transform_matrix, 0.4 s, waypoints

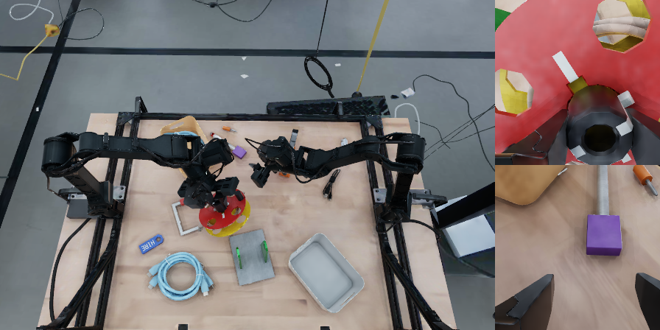R 166 -21 64, 42 66 -62, 84 -54 -1, 48. L -16 88 145, -39 -39 -83, 12 88 -46, 34. Camera -301 6 1029, 42 0 -91, 1 -100 0
right matrix: 0.344 0.842 0.417 0.166 0.518 -0.540 0.663 -0.021 0.783 -0.012 -0.622 0.064; gripper: 0.048
left matrix: -0.912 0.117 -0.394 -0.016 0.280 0.878 -0.387 0.088 0.301 -0.463 -0.834 0.145; gripper: 0.034

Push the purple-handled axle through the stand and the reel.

right matrix: 0.402 0.803 0.439 0.191 0.539 -0.596 0.596 -0.003 0.740 -0.003 -0.672 0.050; gripper: 0.050
left matrix: -0.910 0.122 -0.395 -0.018 0.286 0.876 -0.388 0.085 0.299 -0.466 -0.833 0.148; gripper: 0.017
